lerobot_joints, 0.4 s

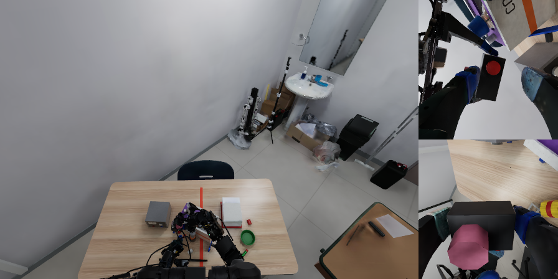R joints 29 0 -34 77 69 -30 -65, 288 122 194, 5 78 -62, -3 -62 -78, 58. L joints -2 -63 72 125 70 -15 48, 218 116 187, 85 -26 -46, -21 63 -75, 45. Camera -86 -20 1222, 70 -3 -71, -3 -100 2
{"right_j1.pos": 28.9, "right_j2.pos": -0.4, "right_j3.pos": -34.0, "right_j4.pos": 76.5, "right_j5.pos": 68.8, "right_j6.pos": -30.0, "right_j7.pos": -65.2, "right_grip.pos": 62, "left_j1.pos": -2.1, "left_j2.pos": -63.4, "left_j3.pos": 71.8, "left_j4.pos": 125.2, "left_j5.pos": 70.5, "left_j6.pos": -15.4, "left_j7.pos": 48.1, "left_grip.pos": 48}

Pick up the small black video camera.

{"right_j1.pos": 29.0, "right_j2.pos": -0.2, "right_j3.pos": -34.2, "right_j4.pos": 76.5, "right_j5.pos": 69.2, "right_j6.pos": -30.1, "right_j7.pos": -64.9, "right_grip.pos": 18, "left_j1.pos": -3.8, "left_j2.pos": -66.2, "left_j3.pos": 70.4, "left_j4.pos": 127.2, "left_j5.pos": 78.3, "left_j6.pos": -24.8, "left_j7.pos": 43.4, "left_grip.pos": 50}
